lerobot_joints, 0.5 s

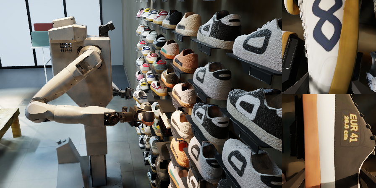R joints 56 -19 -37 132 45 34 10, 304 -394 306, 91 37 -18, 20 -2 98, 69. L joints -46 61 -9 -118 -46 -1 -39, 351 260 210, 85 -53 8, -1 -16 -99, 47. Camera 70 -1746 949, 15 93 -34, 99 -16 0
{"right_j1.pos": 55.6, "right_j2.pos": -19.4, "right_j3.pos": -37.0, "right_j4.pos": 132.0, "right_j5.pos": 45.1, "right_j6.pos": 33.5, "right_j7.pos": 10.0, "right_grip.pos": 76, "left_j1.pos": -46.5, "left_j2.pos": 60.5, "left_j3.pos": -8.9, "left_j4.pos": -117.9, "left_j5.pos": -46.0, "left_j6.pos": -1.3, "left_j7.pos": -38.6, "left_grip.pos": 53}

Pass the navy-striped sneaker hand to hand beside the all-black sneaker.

{"right_j1.pos": 50.3, "right_j2.pos": -16.5, "right_j3.pos": -41.6, "right_j4.pos": 139.0, "right_j5.pos": 36.4, "right_j6.pos": 30.7, "right_j7.pos": 23.9, "right_grip.pos": 32, "left_j1.pos": -40.5, "left_j2.pos": 57.9, "left_j3.pos": -17.2, "left_j4.pos": -119.3, "left_j5.pos": -48.9, "left_j6.pos": 2.9, "left_j7.pos": -33.6, "left_grip.pos": 7}
